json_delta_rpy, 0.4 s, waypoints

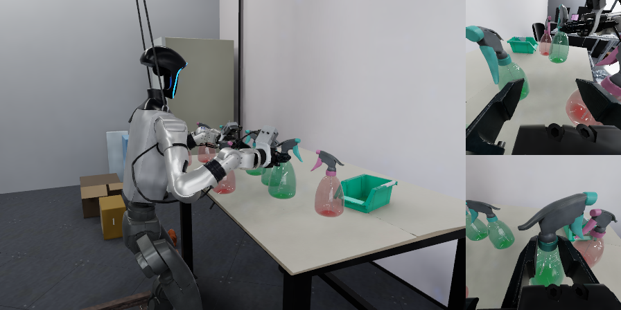R 329 -224 164, 96 25 -13, 24 -97 -2, 30. L 311 23 132, 29 -93 -24, -95 -30 3, 81. Camera -276 -1116 409, 42 88 -22, 90 -43 0

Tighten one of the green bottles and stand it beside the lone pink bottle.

{"right": {"position": {"x": -17.4, "y": -107.1, "z": -20.6}, "rotation": {"roll": 0.6, "pitch": -1.3, "yaw": -0.9}, "grip": 0.00}, "left": {"position": {"x": -96.1, "y": 33.3, "z": -37.7}, "rotation": {"roll": -6.9, "pitch": -2.7, "yaw": 2.2}, "grip": 1.00}}
